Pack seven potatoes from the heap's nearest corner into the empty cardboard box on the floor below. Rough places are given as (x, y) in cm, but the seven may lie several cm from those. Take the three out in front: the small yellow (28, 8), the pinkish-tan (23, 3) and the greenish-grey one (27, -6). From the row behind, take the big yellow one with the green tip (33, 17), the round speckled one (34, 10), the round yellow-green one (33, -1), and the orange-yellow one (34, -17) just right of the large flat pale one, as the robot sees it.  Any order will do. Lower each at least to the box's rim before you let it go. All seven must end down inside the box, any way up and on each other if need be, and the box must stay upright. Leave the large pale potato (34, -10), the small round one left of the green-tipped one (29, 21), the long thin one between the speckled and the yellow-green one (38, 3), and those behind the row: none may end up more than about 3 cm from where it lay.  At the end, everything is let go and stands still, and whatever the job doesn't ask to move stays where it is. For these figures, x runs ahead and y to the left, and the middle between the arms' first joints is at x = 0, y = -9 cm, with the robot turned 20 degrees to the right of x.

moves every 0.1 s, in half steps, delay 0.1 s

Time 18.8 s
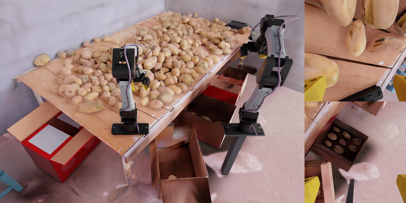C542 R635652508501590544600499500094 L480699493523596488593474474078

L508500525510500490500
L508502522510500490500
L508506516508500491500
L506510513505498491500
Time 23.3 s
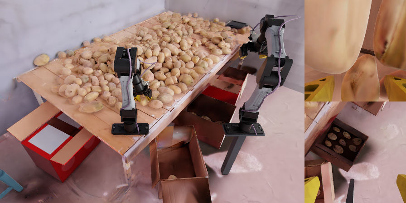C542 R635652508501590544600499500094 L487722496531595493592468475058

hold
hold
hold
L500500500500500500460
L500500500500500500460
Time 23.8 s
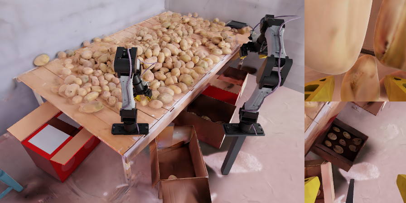C542 R635652508501590544600499500094 L487722496531595493591468475040

L500500500500500500461
L498500501500500500462
L498500501500500500461
L490470500
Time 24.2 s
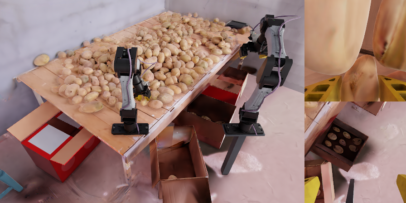C542 R635652508501590544600499500094 L487722496531595493591468475040

L484442500
L503410469501502502490
L522386442505504503490
L539402418502506506490
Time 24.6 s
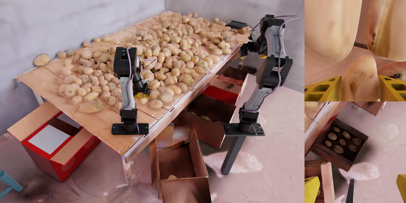C542 R635652508501590544600499500094 L488713494531595495591469473040

L544428412496504508490
L538456414493500511490
L534474415493496514490
L534484415496496514490
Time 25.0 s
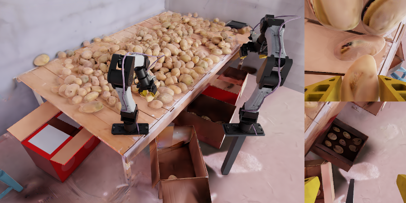C542 R635652508501590544600499500094 L498702481529595494589470466040

L532488419497494513490
L533496426500492513490
L534504431500490513490
L536508434503490513490
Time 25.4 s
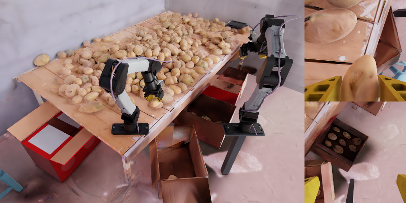C542 R635652508501590544600499500094 L506701467525596491589474462040

L536516439505488512490
L539522447508488509490
L541526453509488508490
L546534459509488505490
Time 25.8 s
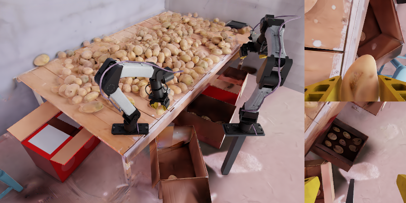C542 R635652508501590544600499500094 L514705452517598489589479458040

L547542463511488504490
L549548465511488504490
L549552468513488503490
L551556474513490500490
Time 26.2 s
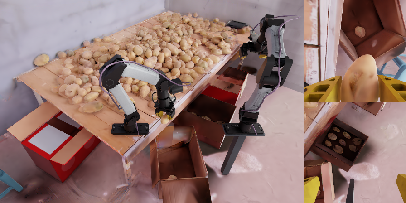C542 R635652508501590544600499500094 L519712444512599489589485457040

L549560475514490499490
L547564479513492497490
L549566480513494497490
L548568483512494495490
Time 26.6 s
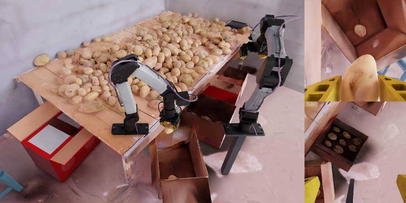C542 R635652508501590544600499500094 L524724437507599491589490456040

L545572486512496495490
L541576487511498494490
L539576488512498495490
L538578489512500495490
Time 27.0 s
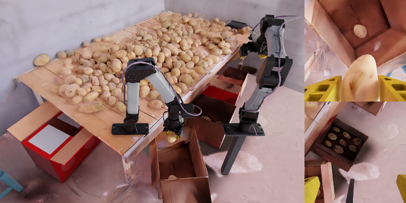C542 R635652508501590544600499500094 L528737432503600493589494455040

L538578492511500494490
L542576494509500492490
L543576496509502492490
L546576496509502492490
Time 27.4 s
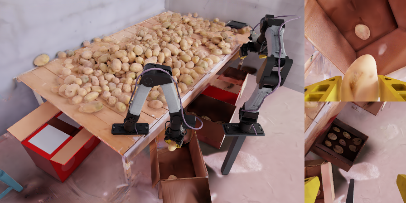C542 R635652508501590544600499500094 L529751429499600495588498453040

L547578497509504492490
L543580498509504492490
L537582501511504494490
L530580501509504495490
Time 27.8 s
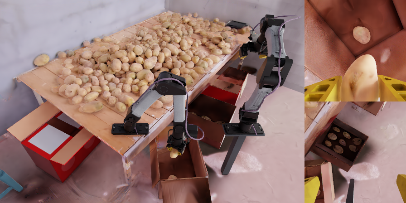C542 R635652508501590544600499500094 L532765427498600496587500450040

L527582504509502495490
L524578506509502495490
L522570508509502495490
L519556507509502495490
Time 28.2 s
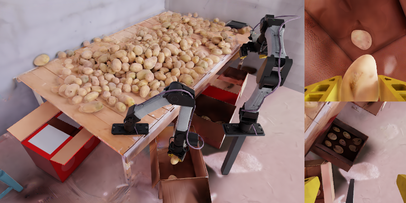C542 R635652508501590544600499500094 L534779426496600496586501449040

L518544509508502494490
L513538510509500495490
L509532511509500495490
L505528512509500498490
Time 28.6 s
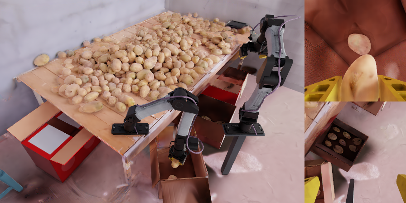C542 R635652508501590544600499500094 L535786426498600496586500449040

L505522512509500498490
L505520512509500498490
L505520512509500498490
L502522512509500498490
